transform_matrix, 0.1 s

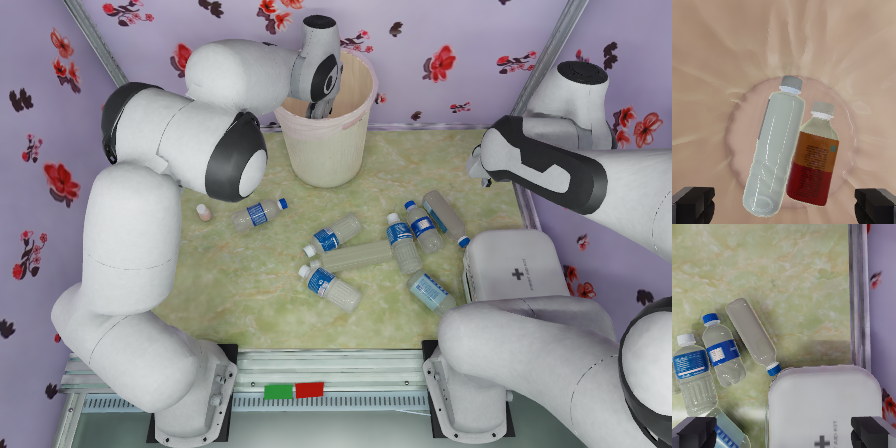R 333 -388 277, 1 0 -100, -3 -100 0, 75. L 619 8 175, -2 1 -100, 96 -28 -2, 77. Camera -127 -27 938, 48 1 -87, -1 -100 -2
right matrix: 1.000 -0.027 0.014 0.333 -0.027 -1.000 -0.001 -0.388 0.014 0.001 -1.000 0.277; gripper: 0.075
left matrix: 0.278 0.960 -0.017 0.619 0.961 -0.278 0.012 0.008 0.006 -0.020 -1.000 0.175; gripper: 0.077

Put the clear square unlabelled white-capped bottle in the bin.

right gripper: 0.078
left matrix: 0.276 0.961 -0.017 0.621 0.961 -0.276 0.012 0.007 0.007 -0.019 -1.000 0.204
